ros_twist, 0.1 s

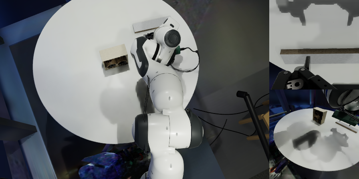R 717 -320 80, 52 -10 -85, 19 98 0, 82. Camera 203 19 1212, 23 -10 -97, -38 -92 0

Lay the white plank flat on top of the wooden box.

twist: {linear: {x: 0.132, y: -0.039, z: 0.021}, angular: {x: -0.05, y: -0.10, z: 0.04}}
gripper: {position: 0.082}
